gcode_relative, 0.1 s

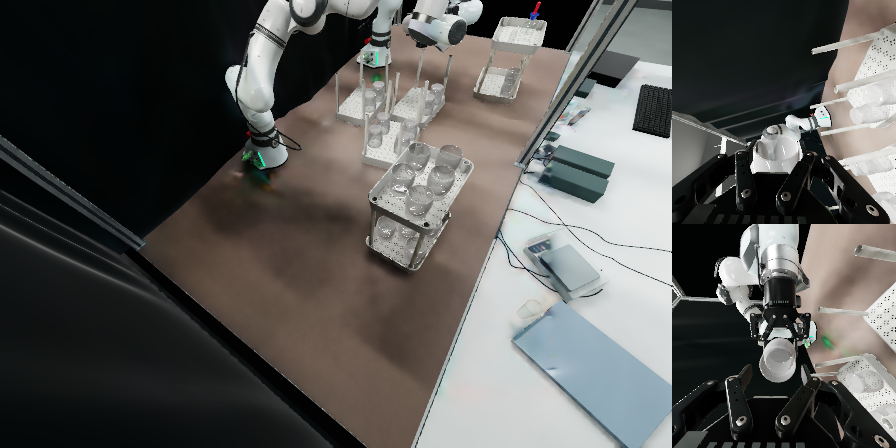R 363 131 392, -67 70 -25, 17 -18 -97, 80. L 306 188 369, -64 -77 2, 19 -19 -96, 68. Camera 854 -1148 861, -37 44 -82, 83 56 -7

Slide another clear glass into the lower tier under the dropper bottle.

T1 G91 G1 X6.5 Y-18.6 Z-0.8 A-1.6 B-1.5 C-1.3 S79.5
T2 G91 G1 X10.4 Y17.3 Z-4.6 A-0.4 B2.5 C3.3 S28.4
